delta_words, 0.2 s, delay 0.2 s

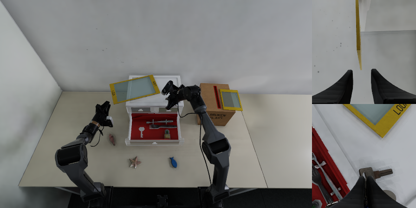R 88 768 567, -38 82 43, 55 -17 82, 2. L -276 820 558, 33 1 94, -1 100 -1, 21. Camera 1055, 1 82 57, 100 -2 0

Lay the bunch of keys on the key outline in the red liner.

R right 2 up 16 away 3 tipaway 3 close 2 L right 0 tipaway 0 open 1
